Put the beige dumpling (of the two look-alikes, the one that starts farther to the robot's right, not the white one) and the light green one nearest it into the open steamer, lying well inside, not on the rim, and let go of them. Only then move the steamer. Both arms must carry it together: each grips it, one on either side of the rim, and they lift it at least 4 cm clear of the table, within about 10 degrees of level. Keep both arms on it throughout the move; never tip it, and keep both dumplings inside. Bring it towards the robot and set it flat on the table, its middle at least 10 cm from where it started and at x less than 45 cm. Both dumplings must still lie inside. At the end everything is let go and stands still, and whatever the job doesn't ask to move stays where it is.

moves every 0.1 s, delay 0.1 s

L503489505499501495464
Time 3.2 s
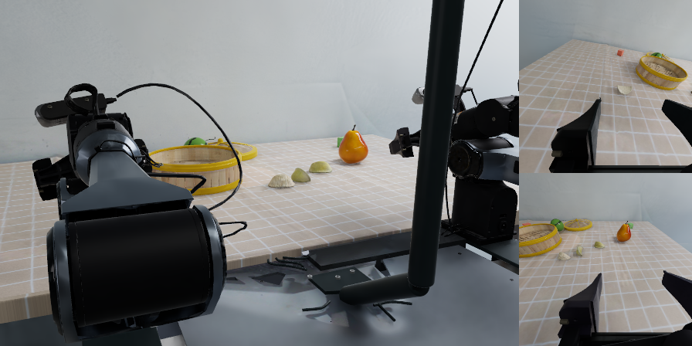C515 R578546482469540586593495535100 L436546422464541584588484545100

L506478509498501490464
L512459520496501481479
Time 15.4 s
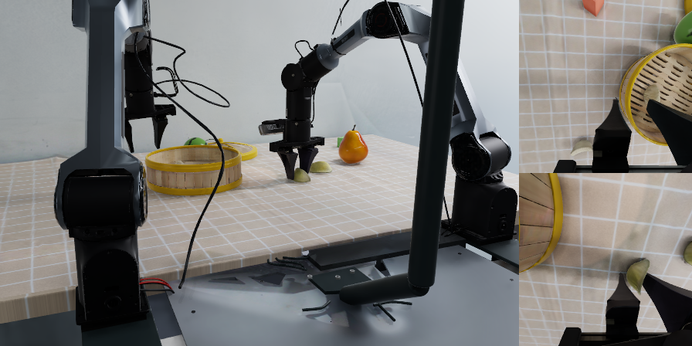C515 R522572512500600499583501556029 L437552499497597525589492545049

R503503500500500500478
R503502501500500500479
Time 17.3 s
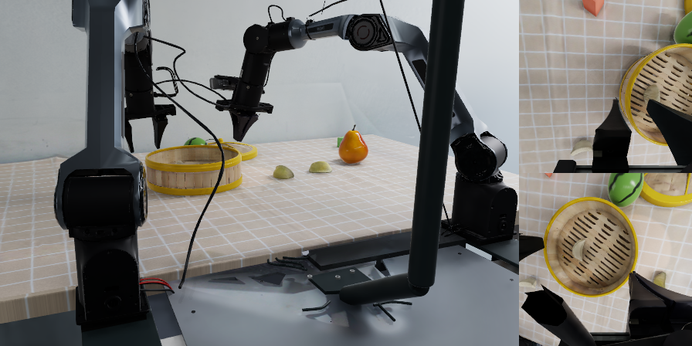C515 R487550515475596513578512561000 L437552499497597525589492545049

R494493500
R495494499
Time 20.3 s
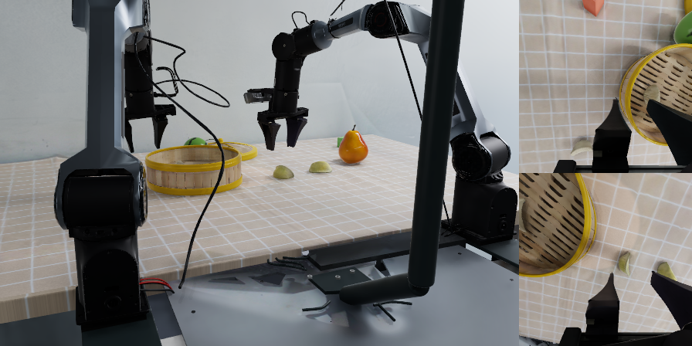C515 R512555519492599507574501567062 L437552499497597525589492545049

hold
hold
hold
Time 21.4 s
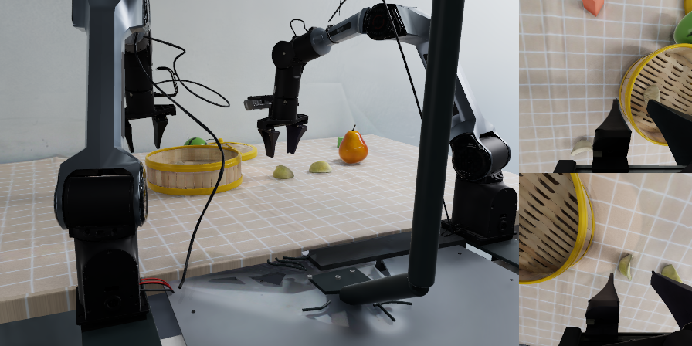C515 R512563520493600507576501565062 L437552499497597525589492545049

R499536502
R500524501499502499460
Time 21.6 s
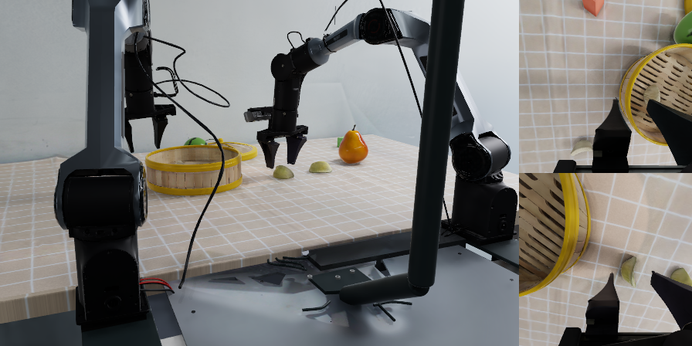C515 R512568520494600507576500565062 L437552499497597525589492545049

R500514500499502500460
R501508500499501499460
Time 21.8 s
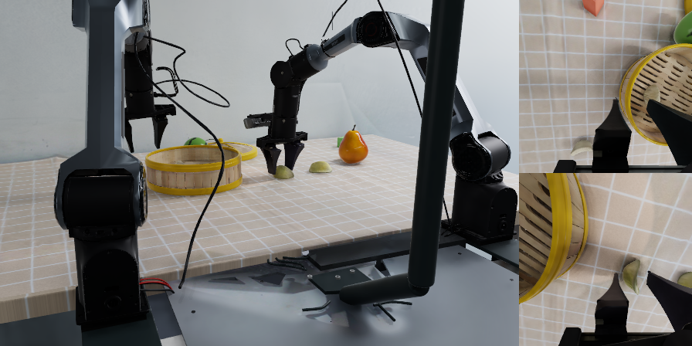C515 R512571520494600507576500565030 L437552499497597525589492545049

R500506500499501499471
R501506499499501499480
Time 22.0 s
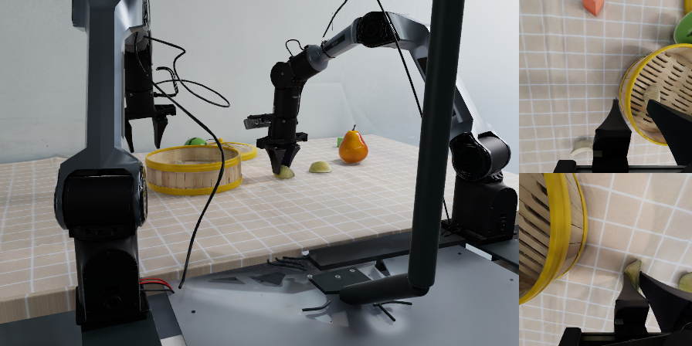C515 R512571520494600507576501565021 L437552499497597525589492545049

R501506499499501499481
R500505499499501499482
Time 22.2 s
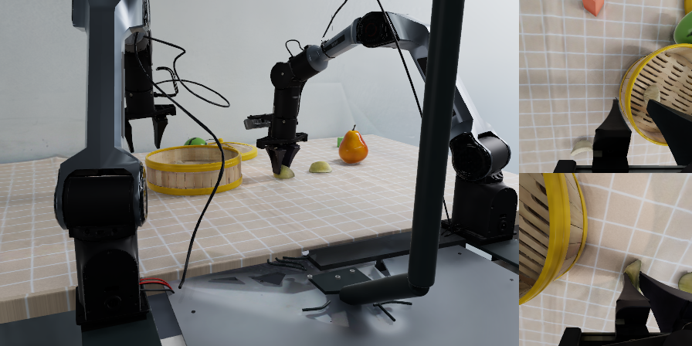C515 R512571520494600507577501564019 L437552499497597525589492545049

R501505499499501499482
R500491499
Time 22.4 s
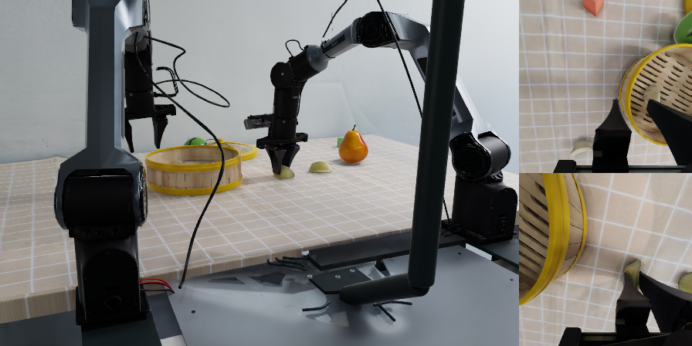C515 R512571520494600507577501564019 L437552499497597525589492545049

R500478498
R493456497502500503490
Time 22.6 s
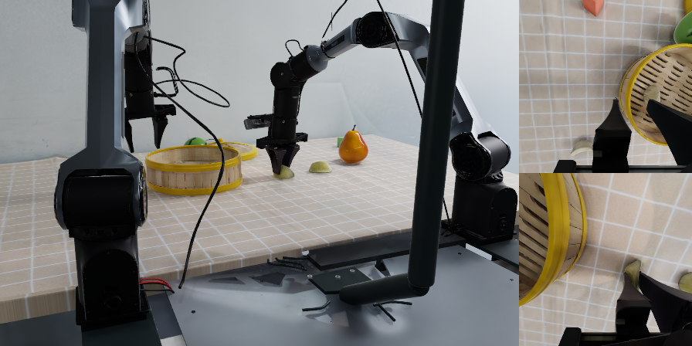C515 R512570520494600506577501564019 L437552499497597525589492545049

R485437496505500506490
R465430495508500511490
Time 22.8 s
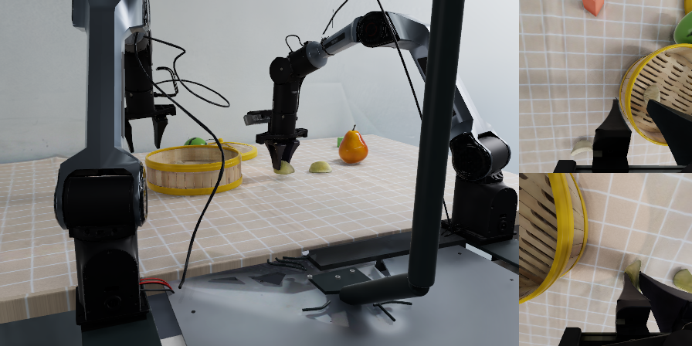C515 R512566521494600507578501563019 L437552499497597525589492545049

R449431493509500515490
R434452489506499516490
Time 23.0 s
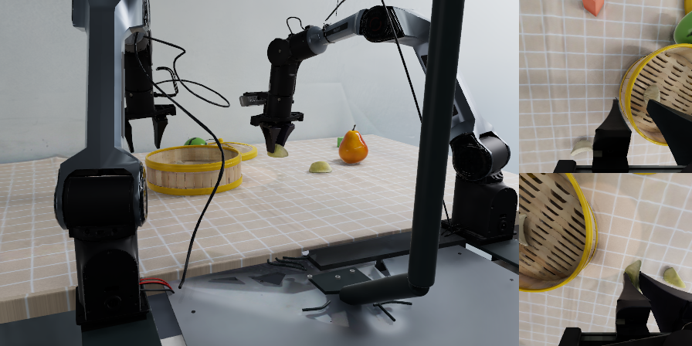C515 R504553521486598513578503563019 L437552499497597525589492545049

R426470487504499517490
R424486486501499516490
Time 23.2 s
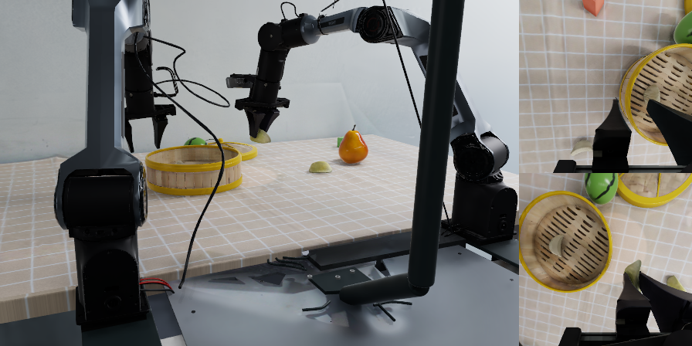C515 R492547520477596517577507563019 L437552499497597525589492545049

R425495485500498515490
R445503489499499510490
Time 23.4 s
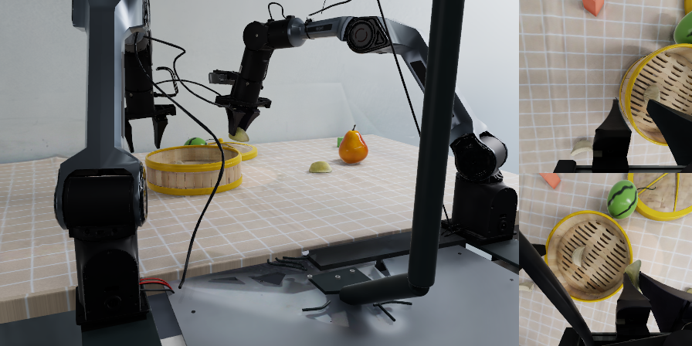C515 R479548519470594517576512564019 L437552499497597525589492545049

R465510492498499505490
R483506493498499502490
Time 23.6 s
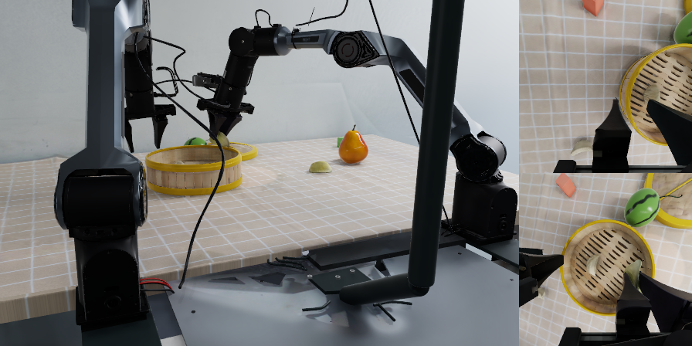C515 R473550517467593517575515564019 L437552499497597525589492545049

R494499496
R497493495
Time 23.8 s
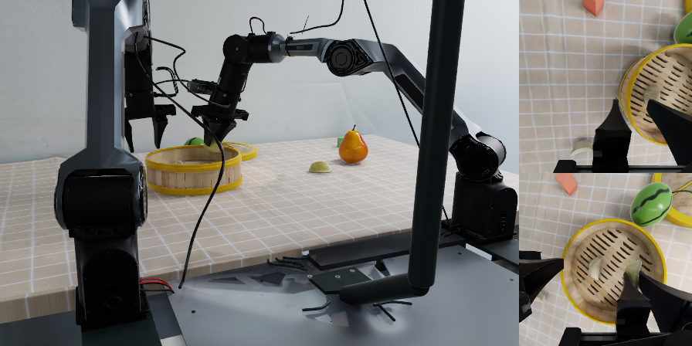C515 R471554517468593516575515564019 L437552499497597525589492545049

R497489496
R497489496
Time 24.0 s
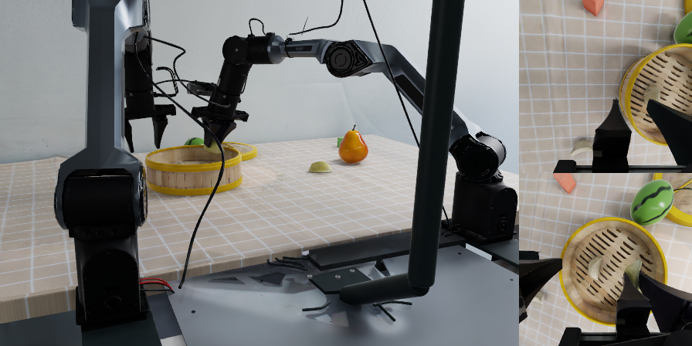C515 R471553517468593516575515564019 L437552499497597525589492545049

R497489496
R498491496
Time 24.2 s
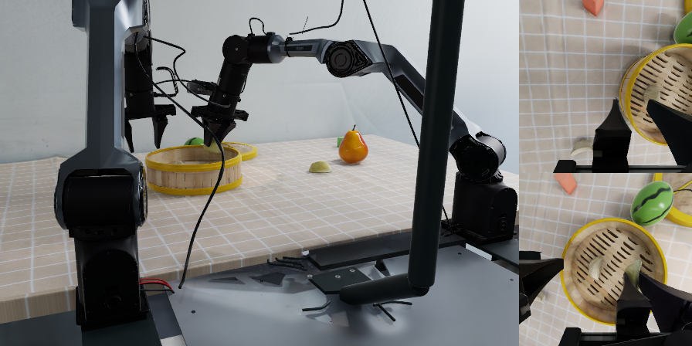C515 R471553517467593516575516564019 L437552499497597525589492545049

R498493497
R499494498
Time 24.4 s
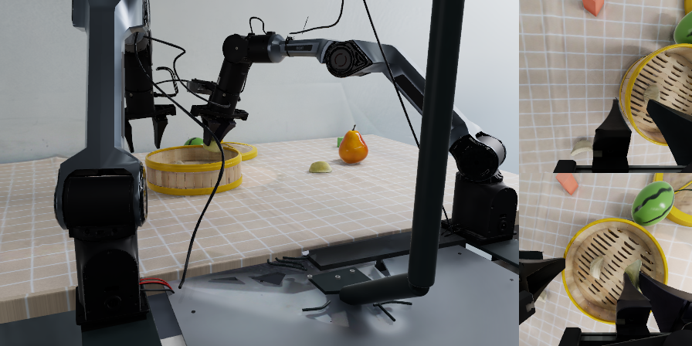C515 R471553516467593515575516564019 L437552499497597525589492545049

R499495499
R500496500
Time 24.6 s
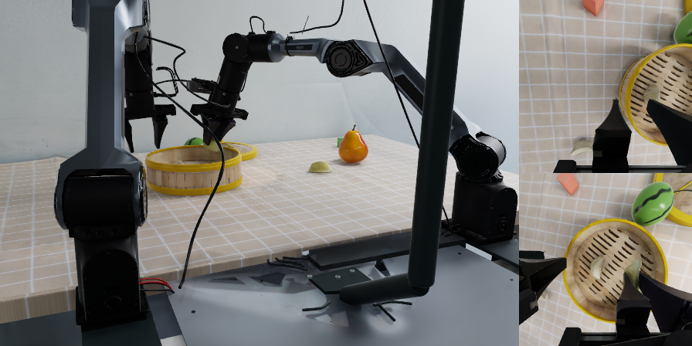C515 R471552516467593515575517564019 L437552499497597525589492545049

R500498500
hold
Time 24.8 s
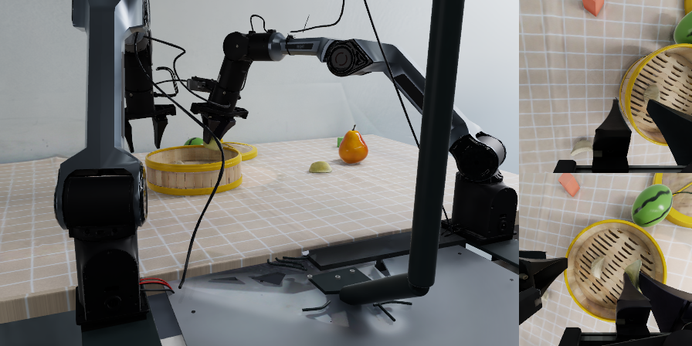C515 R471551516466593515575517564019 L437552499497597525589492545049

hold
hold
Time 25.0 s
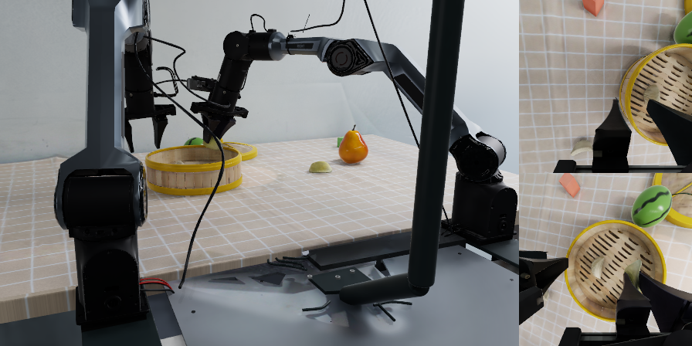C515 R471551516466593515575517564019 L437552499497597525589492545049

hold
R500510500499500499490
R499520500498500498490
R499527500498500497490
R499535500498500496490
R499535500498500497490
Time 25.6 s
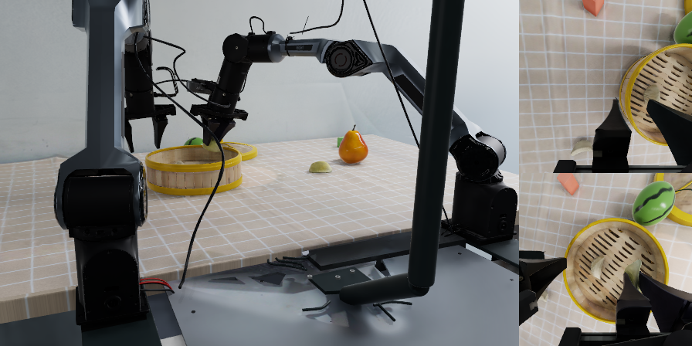C515 R471555516468594514575517564019 L437552499497597525589492545049

R499532500
R499523501499500499533
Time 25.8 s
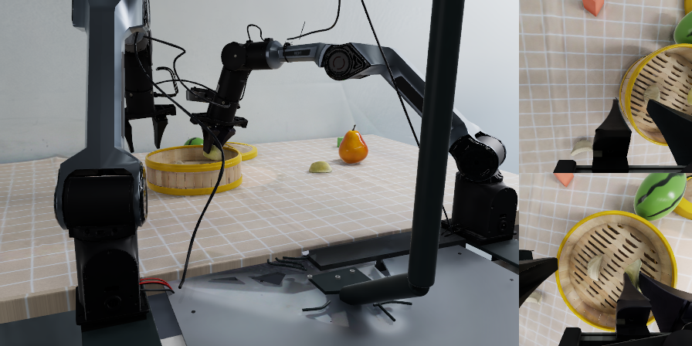C515 R471559516469594513576516563019 L437552499497597525589492545049

R498516501500500499533
R499510501500500499525
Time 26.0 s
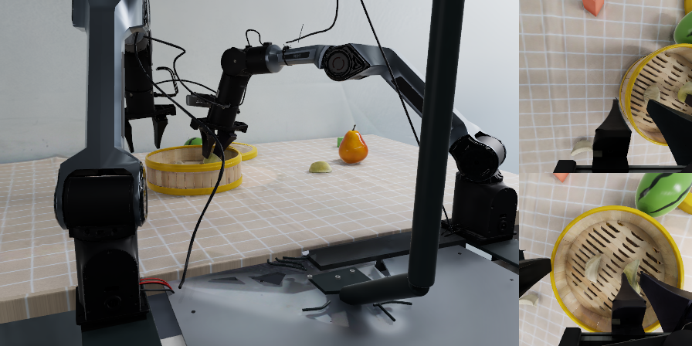C515 R471560516469594513576516563044 L437552499497597525589492545049

R499507500500500499506
R500494500
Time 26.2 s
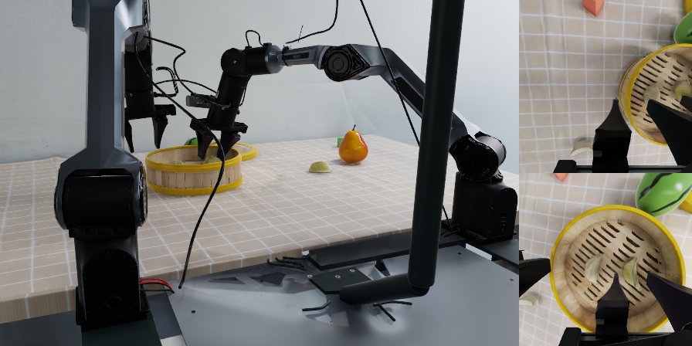C515 R471560516469594513576516563048 L437552499497597525589492545049

R500481500501500501500
R509466503504503502500
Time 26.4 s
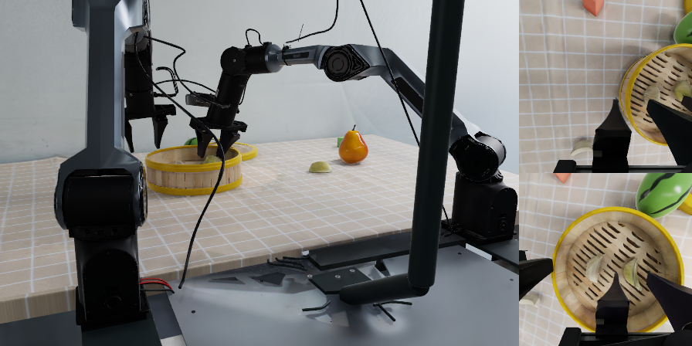C515 R470558516468594513575516564048 L437552499497597525589492545049

R517456507507507502500
R534468517512516496500
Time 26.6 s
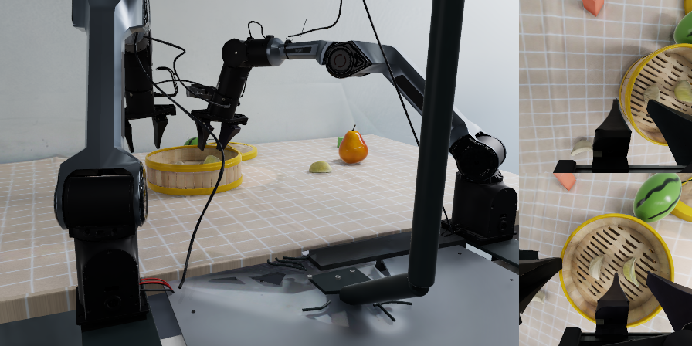C515 R472551516467593516577517562048 L437552499497597525589492545049

R548486526515524490500
R540511523511520490500
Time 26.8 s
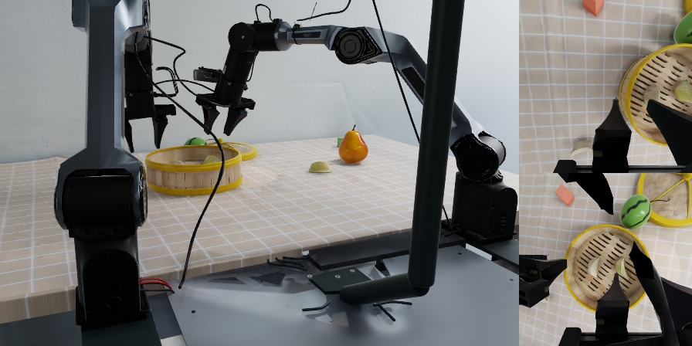C515 R479545519473592527584509553048 L437552499497597525589492545049

R526525517507513493500
R511521510504505497500
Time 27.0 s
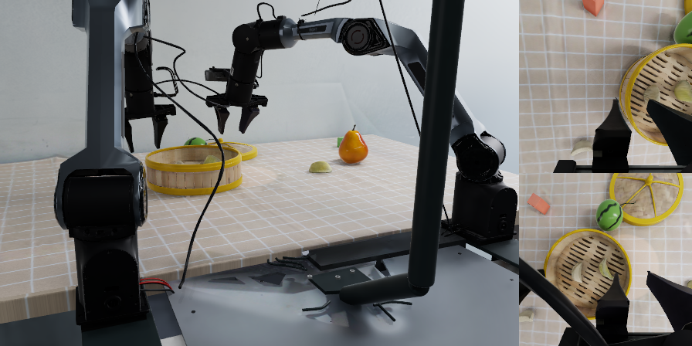C515 R485548522481592533589502545048 L437552499497597525589492545049

R504512506503502499500
R501504504
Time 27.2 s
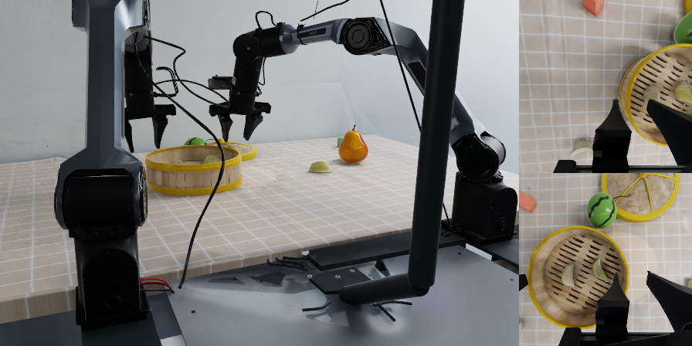C515 R486551522482592534590501544048 L437552499497597525589492545049

R500501504
R500501504
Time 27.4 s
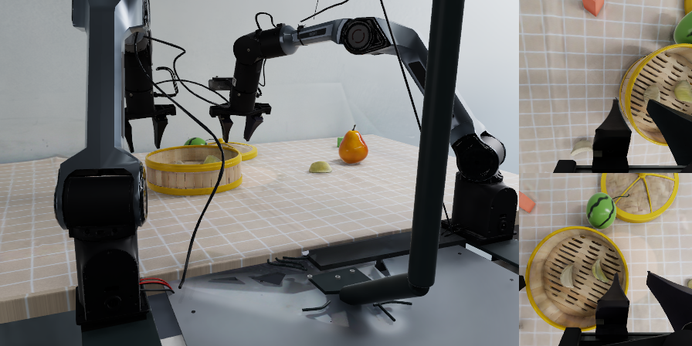C515 R486551523482592535590501543048 L437552499497597525589492545049

R501502503
R500502503
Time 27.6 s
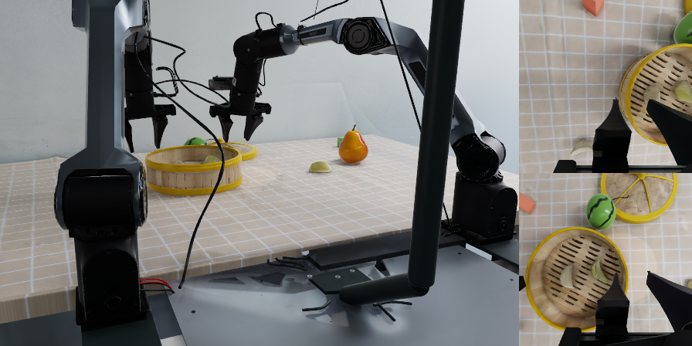C515 R486551523482592535590501544048 L437552499497597525589492545049

R500502501
hold
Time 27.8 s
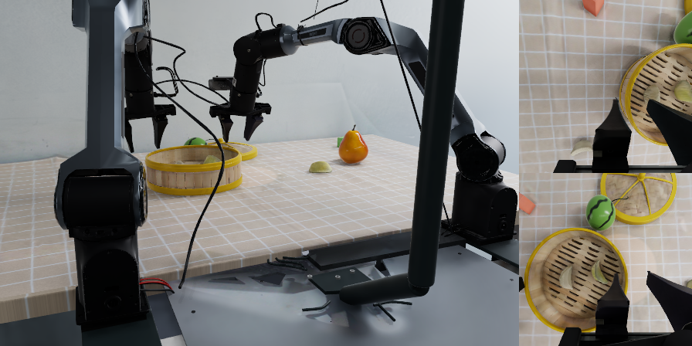C515 R486551523482592536590500544048 L437552499497597525589492545049

hold
hold
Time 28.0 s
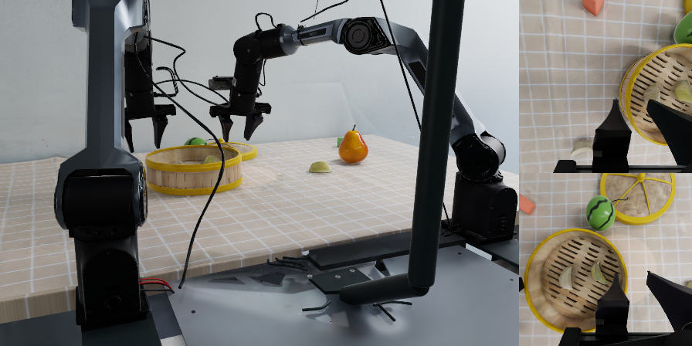C515 R486551524482591536590500544048 L437552499497597525589492545049

R500510500 L502508501498500503500
R500519500 L504515502497500505500
R500524500 L504523502497500506500
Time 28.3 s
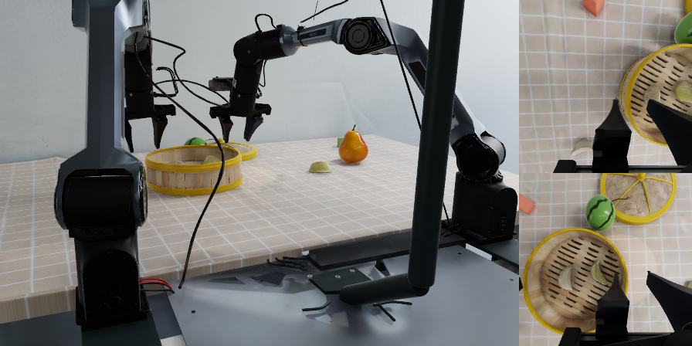C515 R486553524482591536590500544048 L436552499495597524589494545049

R499527501 L506529503497500505500
R499527501 L504531502498500503500
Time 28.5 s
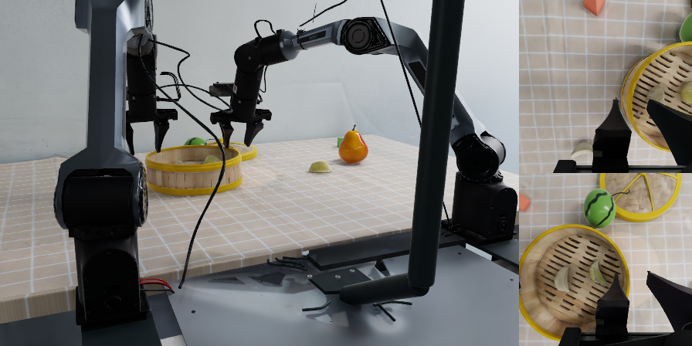C515 R486555524482591537590500544048 L437555499492597523589496545049

R499527501 L502530501
R500519500499500499460 L501521501499499501460
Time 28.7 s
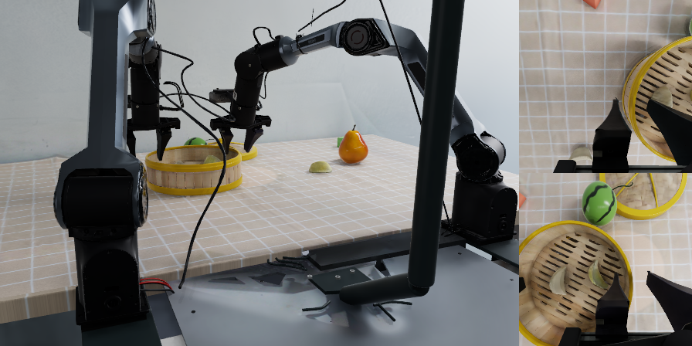C515 R486560524482591537590501544048 L437560499491597522589498545049

R500512500499500499460 L501513501499499500460
R500507500499500499466 L502508501499500500466
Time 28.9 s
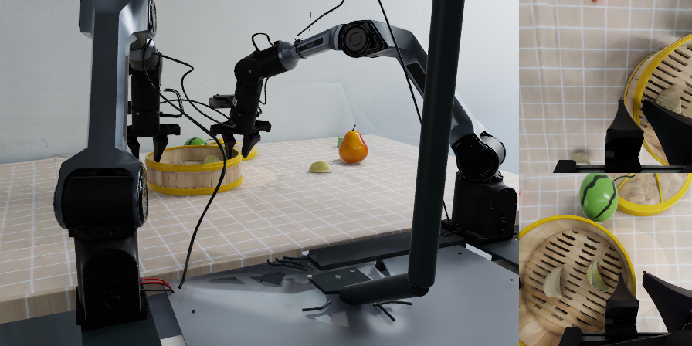C515 R486561524482591537590500544026 L437562499491597522589498545024

R500505500499500500485 L502506500499500500486
R501505500499500500493 L502506500499500500492
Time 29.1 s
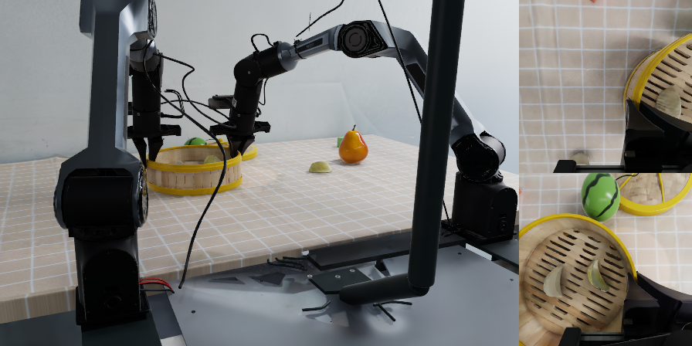C515 R485562523482591537589500545008 L438562499491597523590498544008

R501505500499501500493 L502506500499499500492
R501505500499501500493 L501505500499499500492
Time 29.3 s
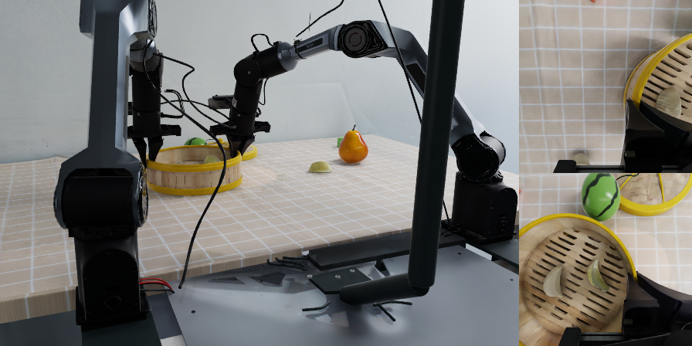C515 R485562523482591537589500545008 L438562499491597523590498544008

R501495500 L501496499
R501485500 L501486499
R502474500 L501474499
R502462499 L501463499
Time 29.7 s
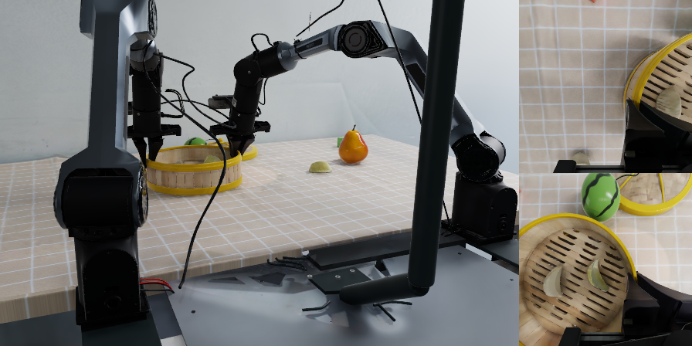C515 R485560523482592536589500545008 L438561499490597521590499544008

R502456499 L500457500
R502454499 L501454499
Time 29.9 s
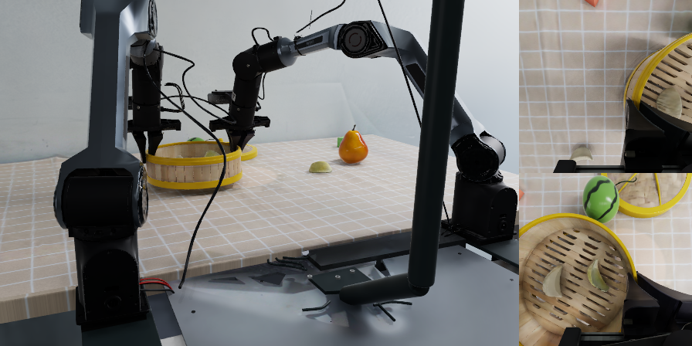C515 R485556523483592535589500545008 L438557499490597520590500544008

R502463500 L501463499
R502473500 L501474498
